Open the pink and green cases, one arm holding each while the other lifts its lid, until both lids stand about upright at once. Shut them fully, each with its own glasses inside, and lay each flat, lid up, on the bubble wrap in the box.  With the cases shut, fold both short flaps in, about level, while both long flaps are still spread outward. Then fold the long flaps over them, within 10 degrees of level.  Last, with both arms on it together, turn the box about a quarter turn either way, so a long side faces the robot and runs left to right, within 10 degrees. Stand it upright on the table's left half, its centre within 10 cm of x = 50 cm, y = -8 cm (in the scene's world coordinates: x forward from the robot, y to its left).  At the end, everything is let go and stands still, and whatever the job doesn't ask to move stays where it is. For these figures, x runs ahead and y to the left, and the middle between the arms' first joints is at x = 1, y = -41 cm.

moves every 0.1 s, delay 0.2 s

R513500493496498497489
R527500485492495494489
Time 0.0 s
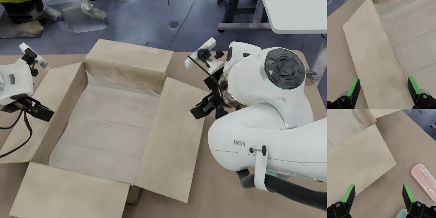C551 R529673396478583552576481562087e584573267 L422678396518586547584511448087e375572270

R534497481491495493492
R531497481491494494500
R529501482491494494500
R531500484491494494500
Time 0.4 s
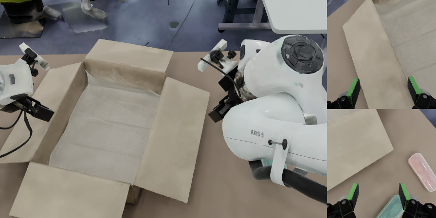C551 R540673391483589542570481569076e588574262 L422678396518586547584511448087e375572270

R531501483490494494500
R531504482490494494500
R528505485491494495500
R526510486491494495500
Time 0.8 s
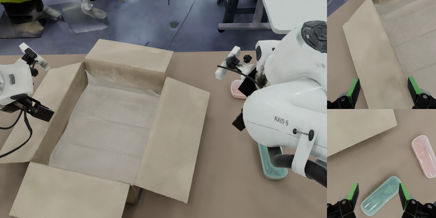C551 R553674384488595528562485577076e591575258 L422678396518586547584511448087e375572270

R525515486490494495500
R524516489491494495500
R516515493493495496500
R510513495494497497500
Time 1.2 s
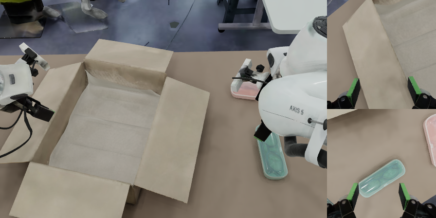C551 R564679378494599514554492584076e592575259 L422678396518586547584511448087e375572270

R508513496495497498500
R508510498496497498500
R506508498497498499500
R505506498
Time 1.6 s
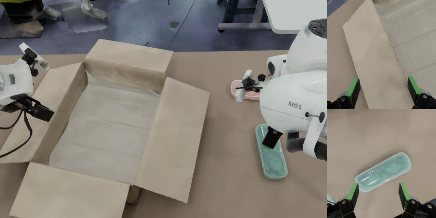C551 R568685376498600505549497587076e590574263 L422678396518586547584511448087e375572270

R504506499498499499500
R504506499498499499500
R504507499498498498500
R504505499498498499500
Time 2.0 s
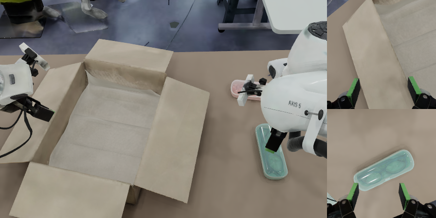C551 R570688375499600502548499588076e590574265 L422678396518586547584511448087e375572270

R503502499499476499500
R502500500500453500500
R500499500500447501500
R501499500500447500500
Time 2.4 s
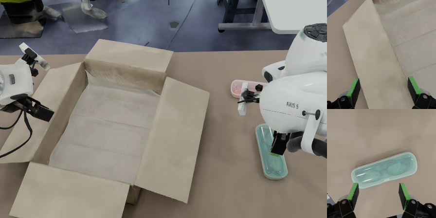C551 R571690374501600500523500597076e590574267 L422678396518586547584511448087e375572270

R501499500500447500500
R500500500500447500500
R501499500499446501500
R501499499499446500500
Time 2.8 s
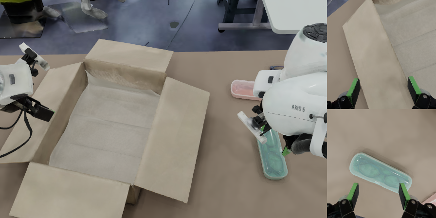C551 R571690375500600501445500583076e595574268 L422678396518586547584511448087e375572270

R501499500500446500500
R501499500500447501500
R501499499500470501500
R501500499500494500500
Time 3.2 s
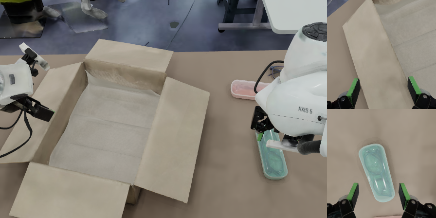C551 R571690375500600500401500516076e600575269 L422678396518586547584511448087e375572270

R500500500
hold
hold
hold
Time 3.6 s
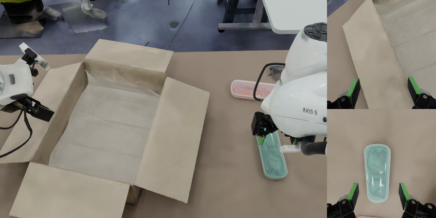C551 R571690374500600500400500501076e602576269 L422678396518586547584511448087e375572270

R502510501500499500500
R502519501500498500500
R502523501
R500514501e509502510
R500509501e513503507
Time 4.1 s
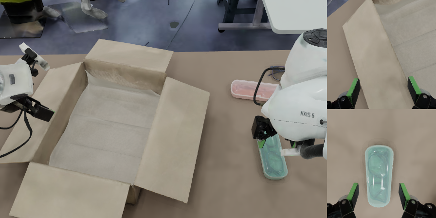C551 R572694374500600500400500499076e601575271 L422678396518586547584511448087e375572270

R500508500
R500509499
R499509500
R500507500e508502506
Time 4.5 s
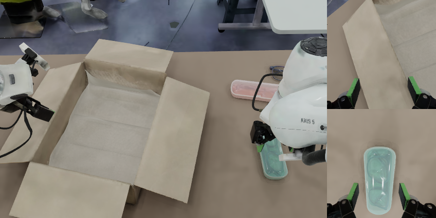C551 R572699375500600500400500499076e604576275 L422678396518586547584511448087e375572270

R500506501e512503506
R499506500
R499504500
R500503500
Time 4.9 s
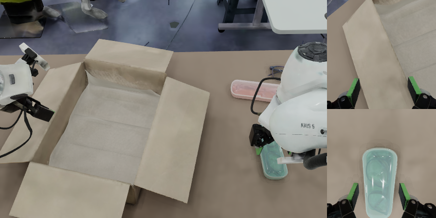C551 R572702375500600500400500499076e605576277 L422678396518586547584511448087e375572270

R500503500e509503503
R500502500500499500460e510503502
R499500500500499501460
R500499500500500501460
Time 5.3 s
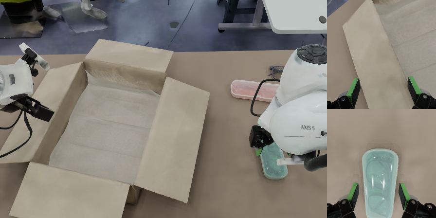C551 R572703375500600500400500499074e606577278 L422678396518586547584511448087e375572270

R500499500500500500460
R499500499500500500460
R499500499500500500460
R500500500500500500460
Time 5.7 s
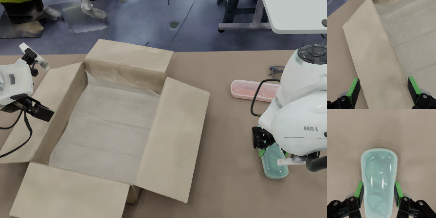C551 R572703375500600500400500498058e608577278 L422678396518586547584511448087e375572270

R500500500
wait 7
R500485500
R500470499
R500459499
R501474499
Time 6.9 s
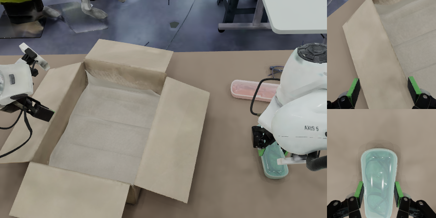C551 R572700375500600501400500498058e609578277 L422678396518586547584511448087e375572270

R500478500e516508494
R500473501e518509494
R501461501
R503475500
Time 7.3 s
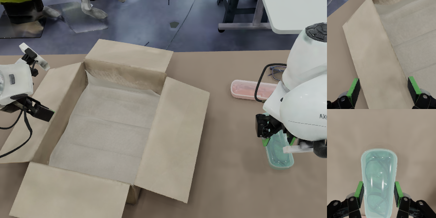C551 R571688375500600501400500498058e615580270 L422678396518586547584511448087e375572270

R500493500499524500490
R498503500499548500490
R499501502500554499490
R498500501500553499490
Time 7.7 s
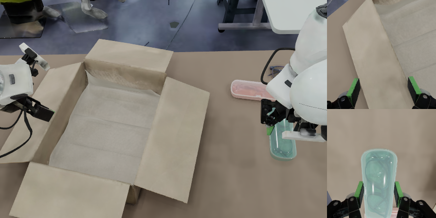C551 R572679374499600500406499534058e616582267 L422678396518586547584511448087e375572270

R499500501500553500490
R500500501500554499490
R499501501500553499490
R499501501500553499490
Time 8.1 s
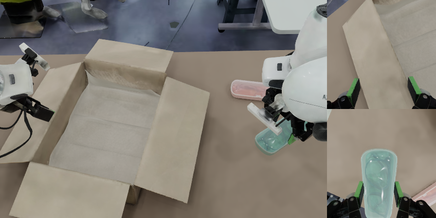C551 R572679374499600500451500587058e609578265 L422678396518586547584511448087e375572270

R499501501500554500490
R499500501500554499490
R487495509500535499490
R476490518500517499490
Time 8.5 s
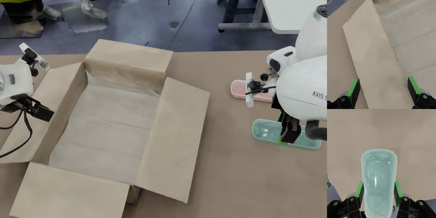C551 R572679374499600500531500595058e601576264 L422678396518586547584511448087e375572270

R474489521499511500490
R477489520498511500490 L502485500502497499500
R477488519498512500490 L503470499503495498500
R476488518498511500490 L502464497504494499500
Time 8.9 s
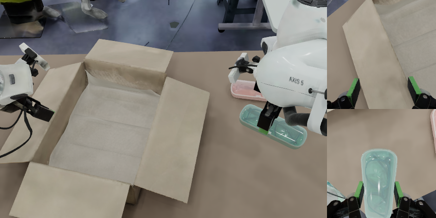C551 R563675381500600499559501581058e594574271 L423677396518586548585511449087e375572268

R475489519498511499490 L512477492503494499500
R476489520499512499490 L525489491504494499500
R476488518499511499490 L529494490503494499500
R477489517498511500490 L525493491504494499500
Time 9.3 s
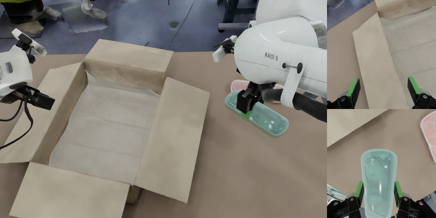C551 R553671387500600498570502571058e589573278 L427666394516583554589511456087e376573260

R478490518498511500490 L526493490504494498500
R476488520498511499490 L532496487504494498500
R474489519499512499490 L532496488504494498500
R475489519499512499490 L531495489505494498500
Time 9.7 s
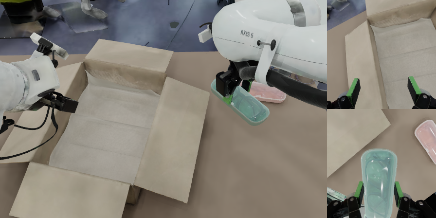C551 R542666395500600496582502557058e582573287 L441664389514579559593510465087e383574255

R476489518498511500490 L531495489505494498500
R475490516498511499490 L530496489504494498500
R474491514498512499490 L531496489504494498500
R473492512499512499490 L532497489504494498500
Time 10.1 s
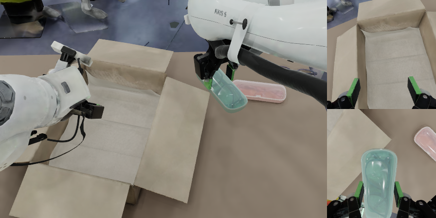C551 R533662401500600494590503544058e576574293 L454662385512575565596509472087e390577251

R473493509499511499490 L531497489505494498500
R472495507499511499490 L531497489505494498500
R471496505498511499490 L531497489505495498500
R470497503498512499490 L532498489505495498500
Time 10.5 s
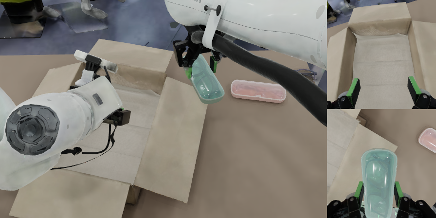C551 R522659404500600493596502528058e570577300 L468661380509571570598507480087e399580246

R470498500498512499490 L532498490504494497500
R470499497499510499490 L529499491504495497500
R481499498499506499490 L518499495503497499500
R486500499499505499490 L513500496502497499500
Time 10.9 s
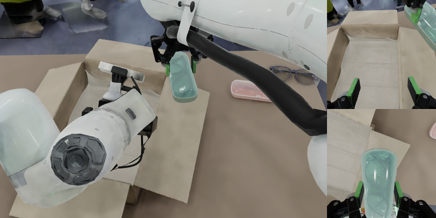C551 R509658404500600491599501511058e565579304 L481660376507566575599504487087e407586241

R487501499499506499490 L514499496502497498500
R484501498500506499490 L516499495502498498500
R486500499500505500490 L511500496502498499500
R491500500500503500490 L508500498501498499500
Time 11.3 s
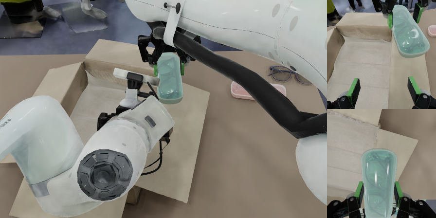C551 R503657402500600490600500503058e563580305 L489660374506563577600502491087e412589239

R493501501500503500490 L508499499
R492501500 L507500499501498500500
R492501500499502499490 L506500498
R492500500499503499490 L506499498502499500500
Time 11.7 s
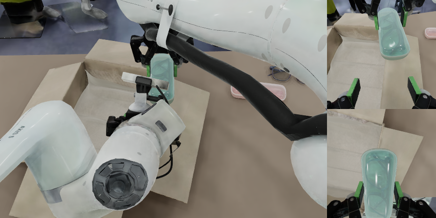C551 R500657402500600490600500498058e561580306 L492660372505562578600500493087e414591237

R493501500 L506499498
R495500500 L503500500
hold
hold
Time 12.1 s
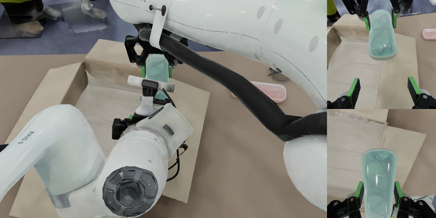C551 R497657401500599489600499495058e560581307 L495659371505561579600500493087e416593236

hold
hold
L500500511501499499493
L501500519501498499493
L502500523501498499495
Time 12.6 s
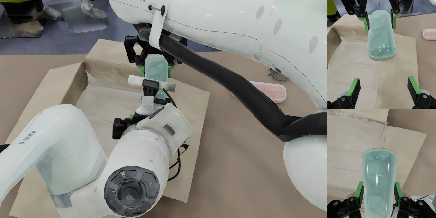C551 R497657401500599489600499495058e560581307 L495659372505561579600500494086e416593237

L503500516
L502501510
L501502509
L501501509
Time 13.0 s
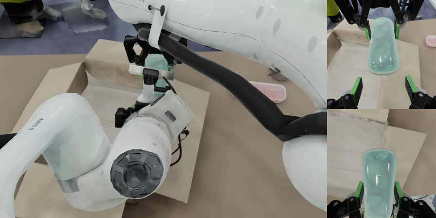C551 R497657401500599489600499495058e559581307 L495659380503560580600499496080e421594241

L502501508
L502501507
L501501505
L501500505
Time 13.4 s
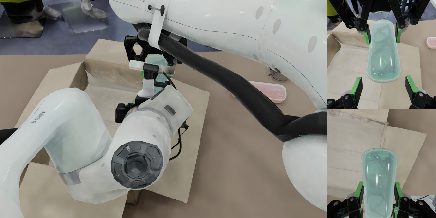C551 R497657401500599489600499495058e559581307 L495660383503560580600499496080e422594243

L501500504
L501501504500501500460
L501501502500501500460
L500500500500500500460
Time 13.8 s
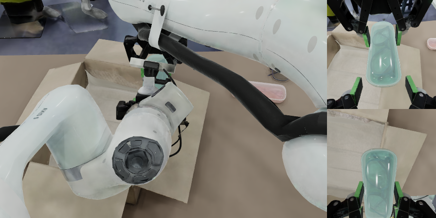C551 R497657401500599489600499495058e559581307 L495660385503560580600499496079e423594245

L500500500500500500460
L500500500500500500460
L500500500500500500460
L500500500500500500460
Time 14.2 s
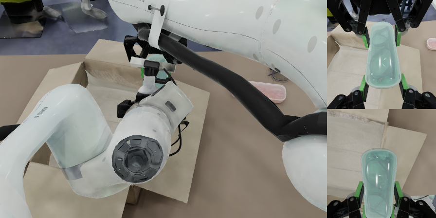C551 R497657401500599489600499495058e559581307 L495660385504560580600499496058e423594245

hold
hold
hold
hold
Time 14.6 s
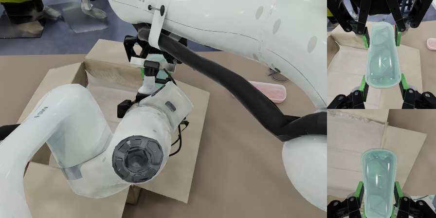C551 R497657401500599489600499495058e560581306 L495660385504560580600499496058e423594245

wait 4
R500498501501502509490
R500496501502503517490 L500500500500500499490
R501494500502503522490 L502500499500500497490
R501495499503502520490 L502501498
R498497500502502520490 L499503499500499498490
R500495501503503521490
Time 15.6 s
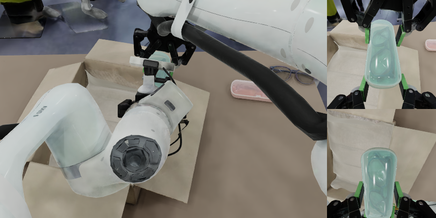C551 R497655402474596491596525492058e568577301 L496660385505560580600497496058e423593245

R501494500503503521490 L501501499500500497490
R501494500503503521490
R501495501502502520490 L500501499499500497490
R501495501502502520490 L501501500499500497490
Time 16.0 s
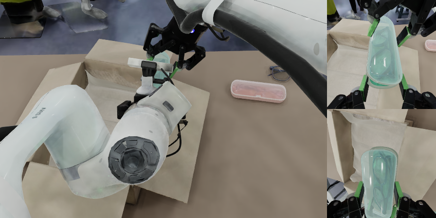C551 R497653402450586493586549490058e573575296 L496660385506560580600495496058e423594245

R502494501503503520490 L501501500500500497490
R502495500503503521490 L501501499
R503495499503503521490 L502501499500500497490
R502495500502502521490 L502501499500500497490
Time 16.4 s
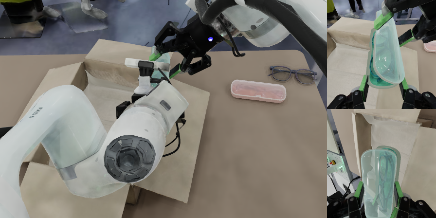C551 R498652402427569497568572488058e577574294 L496660385507560580600492497058e423593246

R503495500502502520490 L502501499500500497490
R503495500502502520490 L502501499500500497490
R503495500503502521490
R502495500503503521490 L501501499500500497490
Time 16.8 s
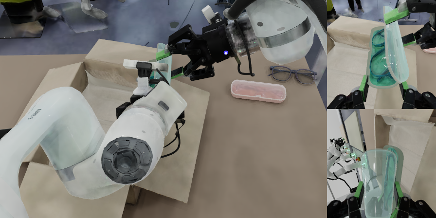C551 R500650402411545500544589488058e580574294 L496661385509560580599489497058e423593245

R503496500502502521490
R503496500502502520490 L501501499500500497490
R503496501502502521490 L501501499500500497490
R503496501502503521490 L501501499500500497490
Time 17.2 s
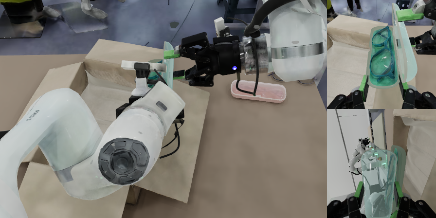C551 R502649402402517504516598489058e579575298 L496661385510560580599487497058e423593245

R501497501501502513490
R499497501500500504490
R498496501500500499526
R498496501500500500526
